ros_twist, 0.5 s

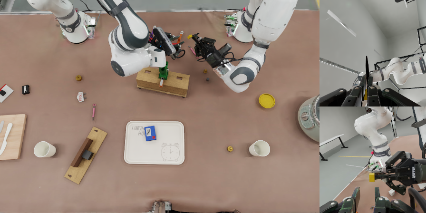R 260 90 277, -62 70 -36, 78 56 -28, 26. L 217 168 245, -60 -70 37, 1 -47 -88, 4. Camera 852 20 1050, -33 -2 -94, -1 100 -2

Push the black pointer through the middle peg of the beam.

right_twist: {linear: {x: -0.020, y: 0.028, z: -0.003}, angular: {x: 0.00, y: 0.00, z: 0.00}}
right_gripper: {position: 0.026}
left_twist: {linear: {x: 0.001, y: 0.000, z: 0.000}, angular: {x: 0.00, y: 0.00, z: 0.00}}
left_gripper: {position: 0.000}
